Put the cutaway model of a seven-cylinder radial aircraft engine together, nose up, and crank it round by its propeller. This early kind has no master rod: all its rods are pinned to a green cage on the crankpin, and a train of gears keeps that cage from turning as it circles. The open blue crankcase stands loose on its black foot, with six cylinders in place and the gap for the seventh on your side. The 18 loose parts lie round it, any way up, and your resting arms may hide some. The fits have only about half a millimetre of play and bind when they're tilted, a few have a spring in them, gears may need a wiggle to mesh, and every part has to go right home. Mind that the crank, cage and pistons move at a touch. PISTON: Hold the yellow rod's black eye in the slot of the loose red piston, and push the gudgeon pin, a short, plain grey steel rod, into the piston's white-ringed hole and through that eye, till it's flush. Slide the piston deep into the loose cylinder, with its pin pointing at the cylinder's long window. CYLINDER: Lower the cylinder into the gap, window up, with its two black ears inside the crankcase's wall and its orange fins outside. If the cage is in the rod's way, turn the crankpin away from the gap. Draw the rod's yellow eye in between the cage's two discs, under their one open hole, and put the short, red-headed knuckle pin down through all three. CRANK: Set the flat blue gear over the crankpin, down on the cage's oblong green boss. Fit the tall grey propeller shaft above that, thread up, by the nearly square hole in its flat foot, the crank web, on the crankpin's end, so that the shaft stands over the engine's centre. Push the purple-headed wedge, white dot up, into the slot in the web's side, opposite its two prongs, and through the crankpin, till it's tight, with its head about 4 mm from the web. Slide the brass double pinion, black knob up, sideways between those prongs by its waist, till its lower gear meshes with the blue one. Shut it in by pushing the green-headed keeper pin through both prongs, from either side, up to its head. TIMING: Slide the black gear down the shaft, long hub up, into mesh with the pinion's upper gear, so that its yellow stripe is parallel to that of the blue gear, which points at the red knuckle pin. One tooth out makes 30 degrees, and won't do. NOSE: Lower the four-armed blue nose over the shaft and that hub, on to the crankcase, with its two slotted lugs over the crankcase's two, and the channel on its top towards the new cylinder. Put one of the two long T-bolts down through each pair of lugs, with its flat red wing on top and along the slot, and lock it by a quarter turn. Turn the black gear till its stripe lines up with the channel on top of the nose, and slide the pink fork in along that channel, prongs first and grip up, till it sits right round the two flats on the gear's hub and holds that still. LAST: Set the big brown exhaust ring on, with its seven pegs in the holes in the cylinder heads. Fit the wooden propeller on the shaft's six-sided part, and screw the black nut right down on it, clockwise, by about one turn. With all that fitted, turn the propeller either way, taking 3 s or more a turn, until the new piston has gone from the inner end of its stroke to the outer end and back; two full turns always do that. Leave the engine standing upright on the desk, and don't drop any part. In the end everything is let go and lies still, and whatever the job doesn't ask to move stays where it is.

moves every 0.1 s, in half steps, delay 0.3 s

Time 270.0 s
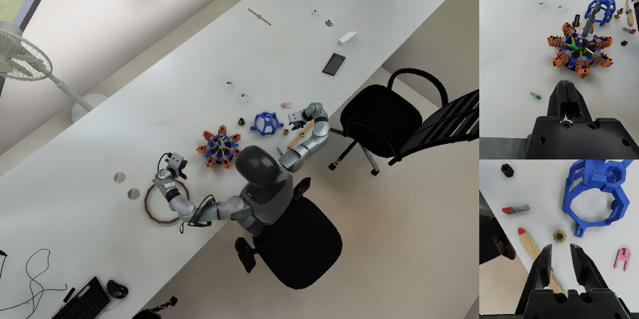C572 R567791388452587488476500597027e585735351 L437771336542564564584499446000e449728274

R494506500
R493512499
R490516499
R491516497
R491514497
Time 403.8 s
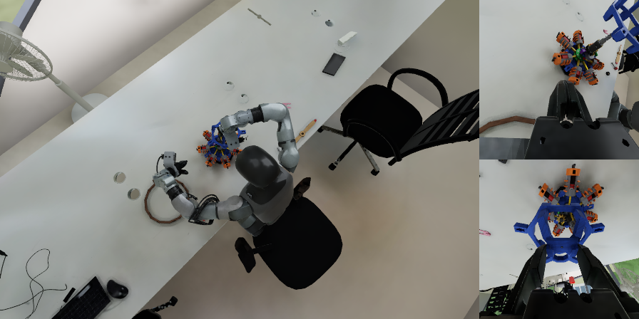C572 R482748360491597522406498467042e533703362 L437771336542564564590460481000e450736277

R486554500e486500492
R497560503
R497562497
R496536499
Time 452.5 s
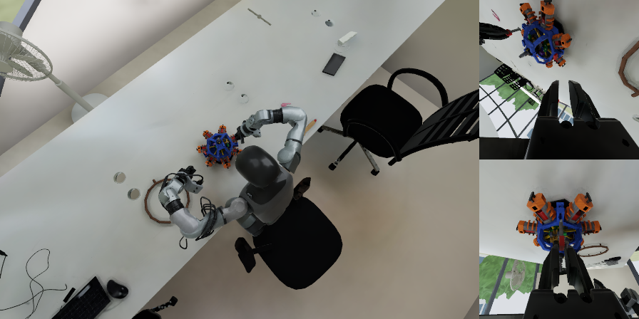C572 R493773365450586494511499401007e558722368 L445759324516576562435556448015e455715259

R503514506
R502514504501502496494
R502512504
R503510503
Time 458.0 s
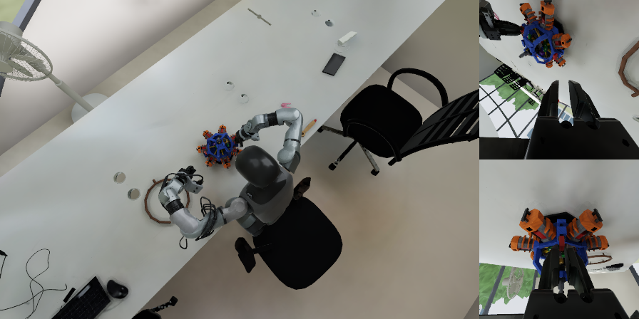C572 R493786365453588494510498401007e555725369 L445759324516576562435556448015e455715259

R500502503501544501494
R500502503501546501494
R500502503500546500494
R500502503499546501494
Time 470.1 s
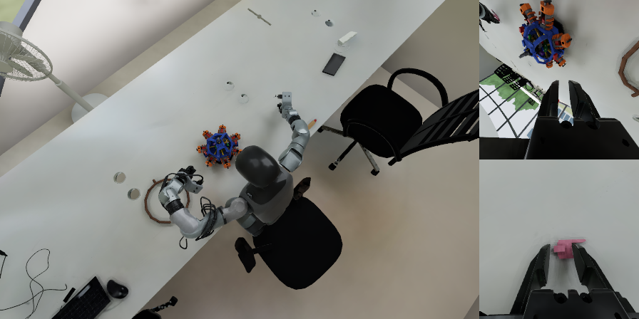C572 R563804431505570571600500493032e568747360 L445759324516576562435556448015e455715259

R491504497
R494504497
R497504497
hold
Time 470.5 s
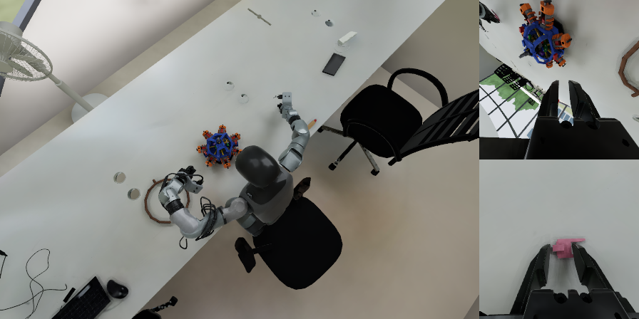C572 R563804431505570571600500494032e567747360 L445759324516576562435556448015e455715259

R501502499501500499468
R500500500501500499467
R500500500501500499480
R497500500500500500484
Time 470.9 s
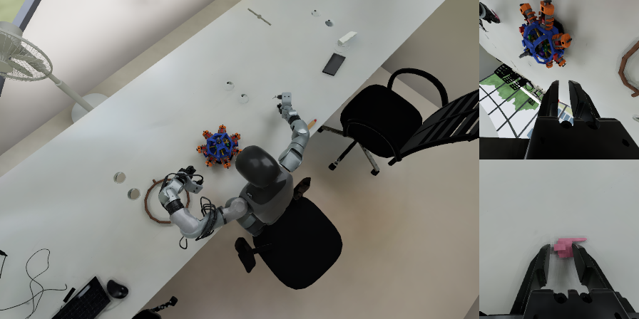C572 R563805431505571570600499494020e567747360 L445759324516576562435556448015e455715259

R499500499500500500484
R500500500500500500484
hold
hold
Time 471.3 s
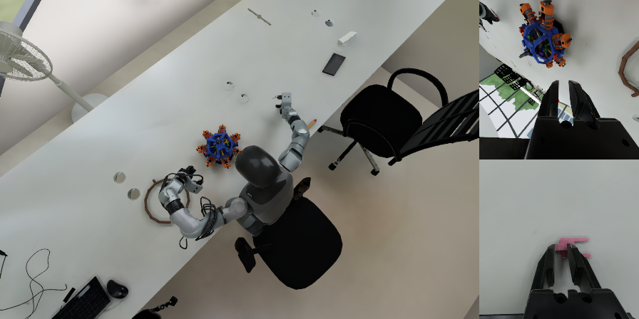C572 R563805431505571571600498494017e567747360 L445759324516576562435556448015e455715259

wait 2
R499474499
R497448497
R483430489497492506490
R467426482495486511490
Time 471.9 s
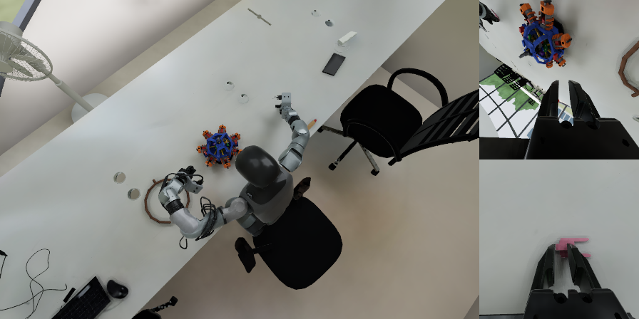C572 R564804431506570571600497494017e569745360 L445759324516576562435556448015e455715259

R461426477495484514490
R457428473493482516490
R455426471493480516490e531470482
R455424471493480516490e526476481
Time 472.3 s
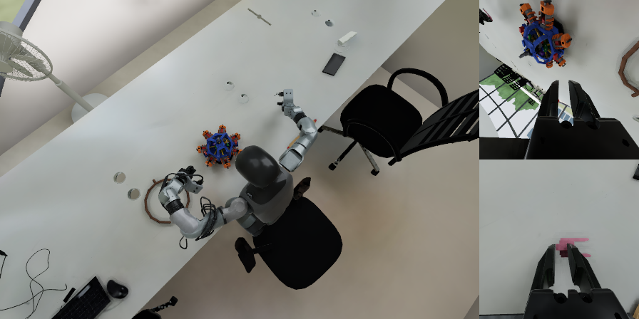C572 R563792428501572569600499500017e576739358 L445759324516576562435556448015e455715259

R451418470495478517490
R450410469498474514490
R429410449495462520490
R414406434491452524490e517474483
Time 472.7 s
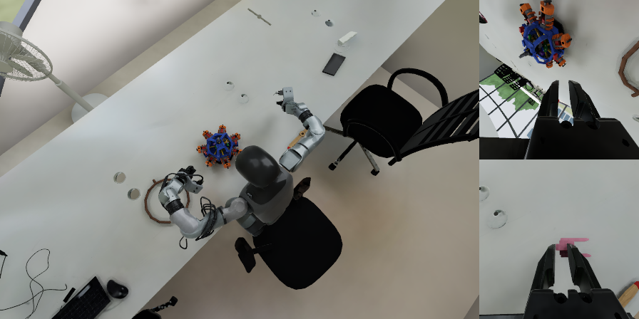C572 R557782422489576565599505510017e581732355 L445759324516576562435556448015e455715259

R395404416491440527490e514492486
R387406404491432527490
R393428392495428520490
R391446385495426517490
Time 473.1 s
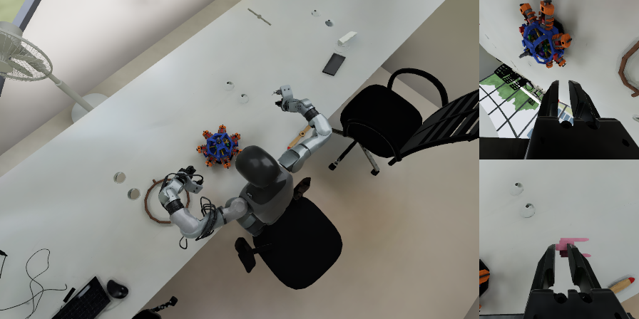C572 R546768412466577554593518533017e585726352 L445759324516576562435556448015e455715259

R391466382499424516490
R394480379502424513490e488508513
R400494385506426511490e483508517
R407510389509430505490
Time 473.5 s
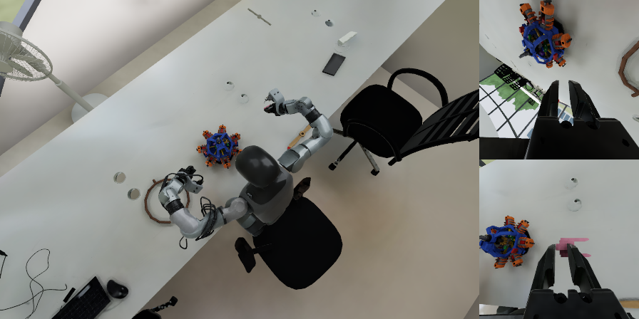C572 R527759393439573530568528568017e585726352 L445759324516576562435556448015e455715259

R417520399511438503490
R421522406511442503490
R429526413510450501490
R437530418511454500490e450528538
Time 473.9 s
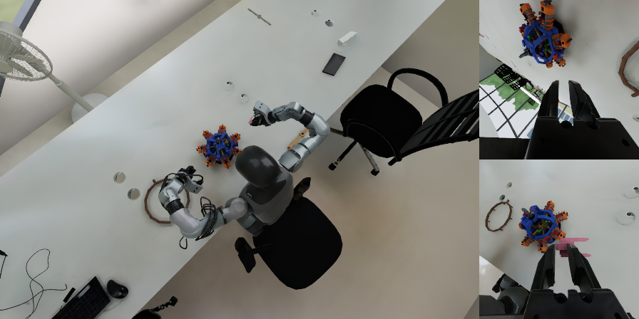C572 R509758374427568505531526592017e581726356 L445759324516576562435556448015e455715259

R437542412514454497490e432556543
R436548408518452492490
R442546419524456492490
R450546430524464492490
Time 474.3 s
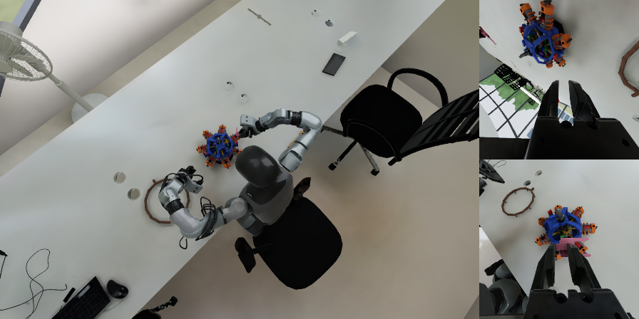C572 R495760359425565488500518598017e571728362 L445759324516576562435556448015e455715259

R456542444521470495490
R456534447520472497490
R474522472514484497490
R488510492508494500490
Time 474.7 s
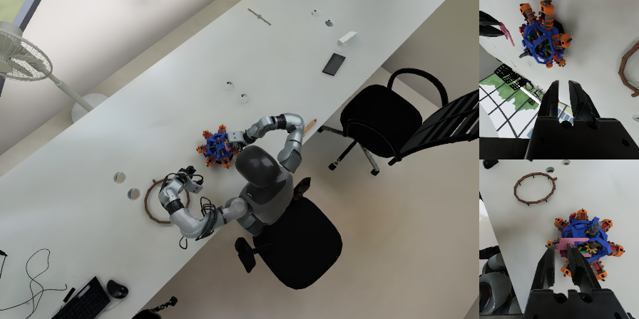C572 R484766345431569478475506597017e557736367 L445759324516576562435556448015e455715259

R499502504
R496496502
R496494499
R496494499
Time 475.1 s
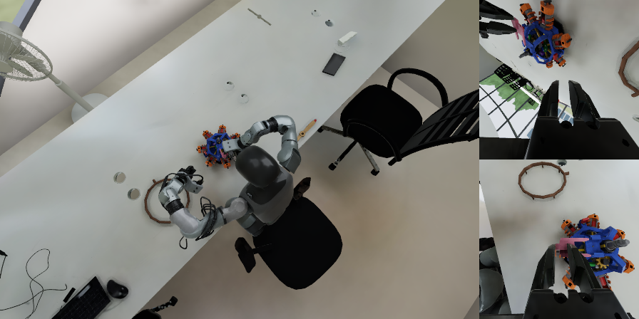C572 R482770342434571477468500595017e550738368 L445759324516576562435556448015e455715259

R497494497
R499494499
R499496499
hold
hold
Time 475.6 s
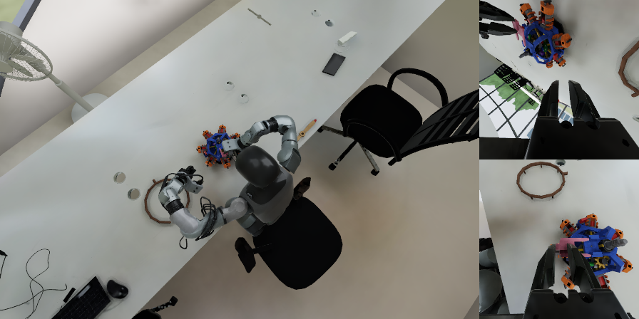C572 R481769342433571478468500595017e550738368 L445759324516576562435556448015e455715259

hold
R500504500
R499508501
R497510500501498499490
R497512500
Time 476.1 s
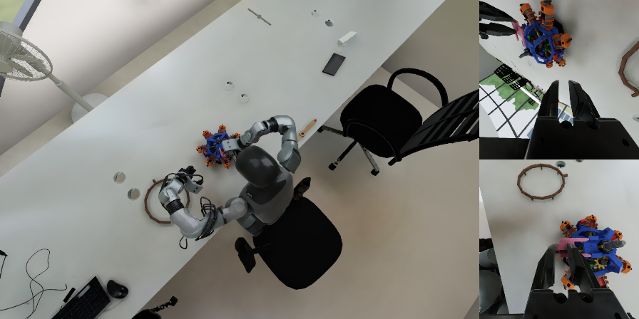C572 R481769342433571478468500595017e550739368 L445759324516576562435556448015e455715259

R499512501
R499510504
R499512501
R499512501
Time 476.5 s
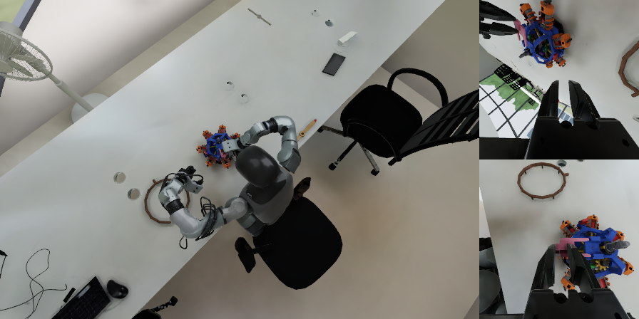C572 R481770342433571477467499594017e550739367 L445759324516576562435556448015e455715259

R499512501500498497490
R499512501
R499512501
R499510501
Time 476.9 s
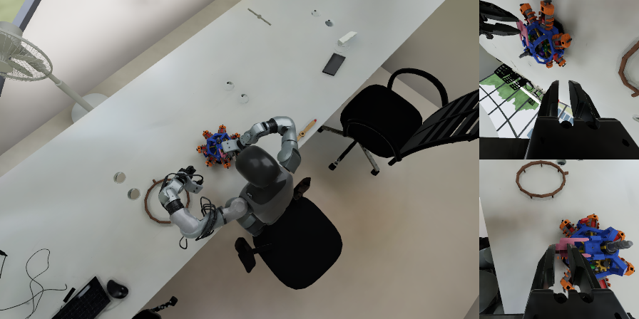C572 R481772342433571477467499594017e550740367 L445759324516576562435556448015e455715259

R500510503
R500508500
R499506501
R500504500
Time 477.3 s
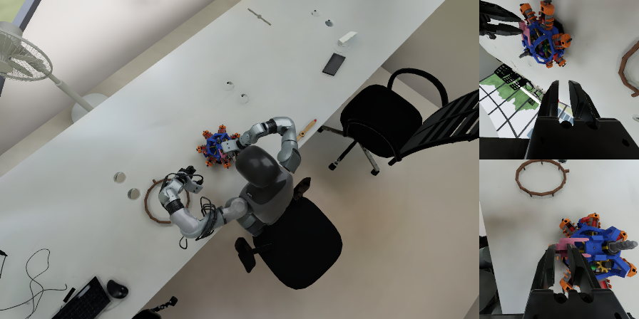C572 R481773342434571477466499594017e550740367 L445759324516576562435556448015e455715259

hold
hold
hold
hold
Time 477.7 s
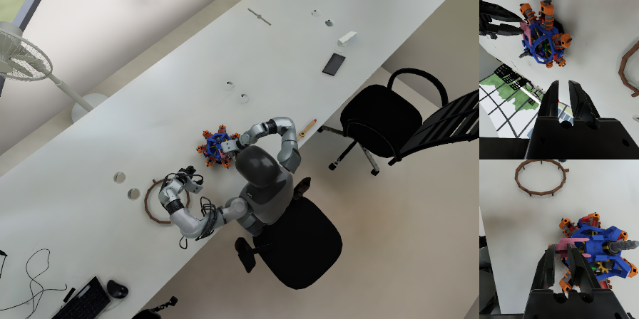C572 R480774342434571477466499594017e550740367 L445759324516576562435556448015e455715259

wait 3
R500500503
R499500507
R497502509
R497502511
R499502513
R499502513
R499502516
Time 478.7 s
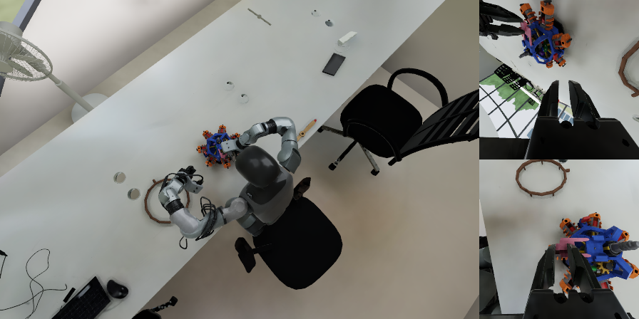C572 R480774342434571476466500594017e550740367 L445759324516576562435556448015e455715259

R499502516
R499502516
R500502517
R498502520
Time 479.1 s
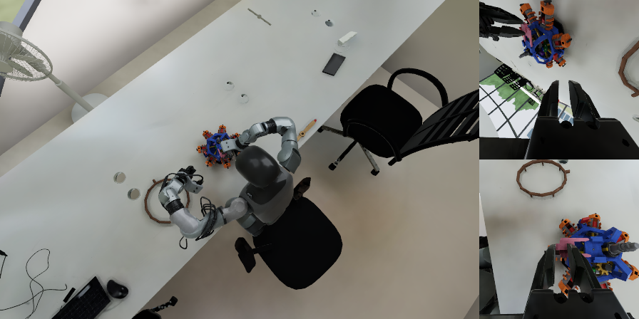C572 R479774343434571475465501594017e550740367 L445759324516576562435556448015e455715259

R498502523
R496502524507502498490
R500500500500500500490
hold
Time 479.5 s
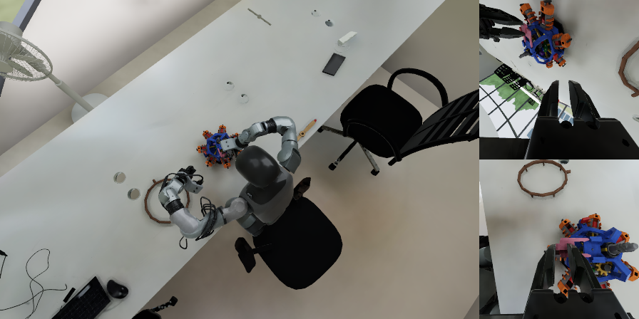C572 R480774343435571473463502593017e550740367 L445759324516576562435556448015e455715259

hold
R502500504
R502500504
R503502503
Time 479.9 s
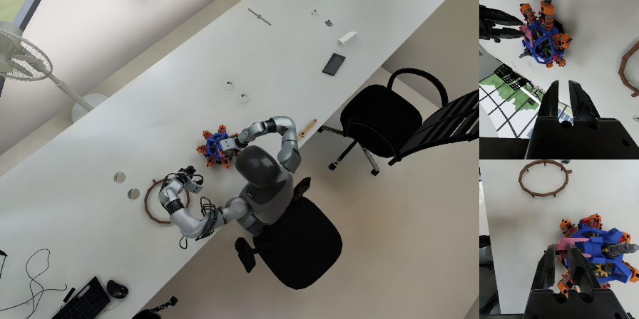C572 R479774343435571472463503593017e550740367 L445759324516576562435556448015e455715259

R504502501506504500490
R507502498508504500490
R507504498508504500490
R506502494
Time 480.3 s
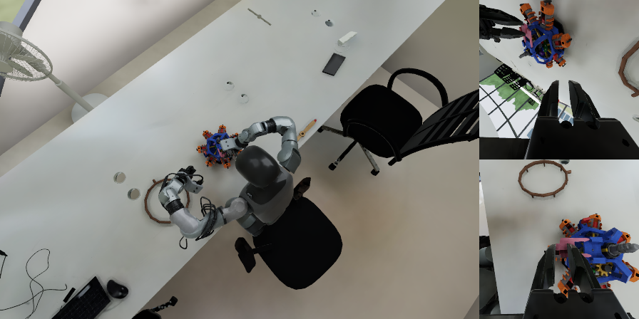C572 R479774343434570473464502593017e550740367 L445759324516576562435556448015e455715259

R504500490
R503500491
R503500491
R503500491
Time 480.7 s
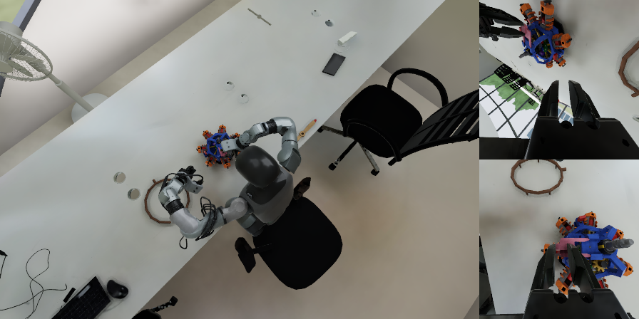C572 R480774344433571479467497594017e550740367 L445759324516576562435556448015e455715259

R501500493
R501500493
R501500496
hold
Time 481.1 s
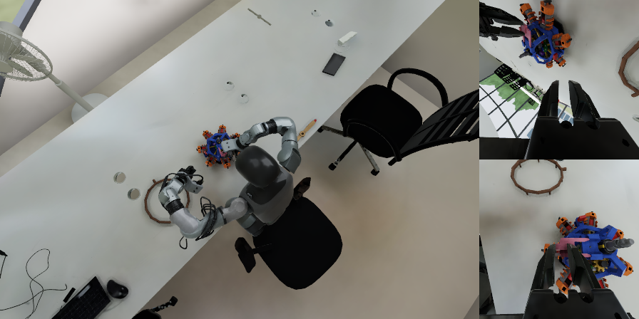C572 R480774344433571479467497594017e550740367 L445759324516576562435556448015e455715259

hold
hold
hold
R500500497497500500490
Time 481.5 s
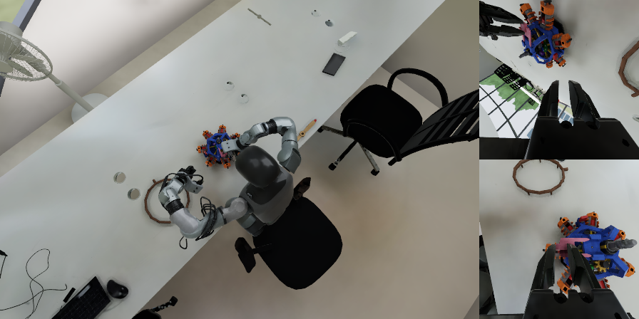C572 R480774343434571478466498594017e550740367 L445759324516576562435556448015e455715259

R501500493
R501500493
R501500496
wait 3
R499502504
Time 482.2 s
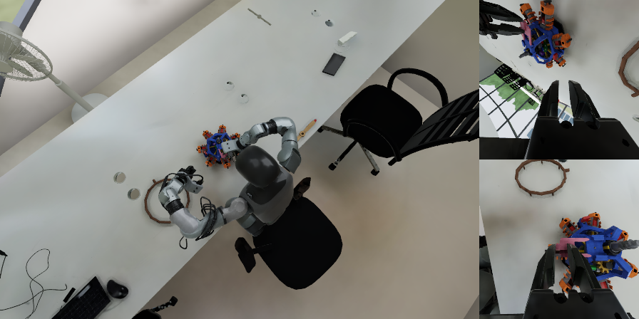C572 R480774342434571477466499594017e550741367 L445759324516576562435556448015e455715259

R499502507499500501490
R497502511
R496502513
R496502516
R496502516
R496502518
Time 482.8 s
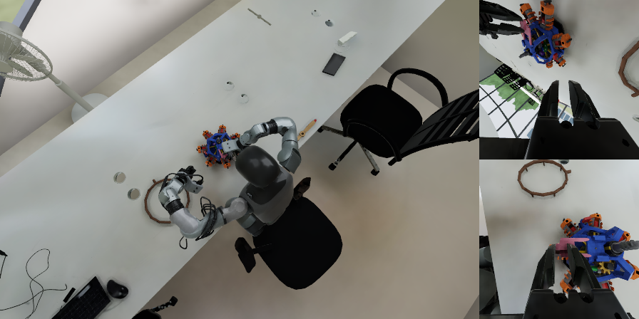C572 R480774342434570474464501593017e551741367 L445759324516576562435556448015e455715259

R495502520
R496504521
R496504521
R495504523506504500490
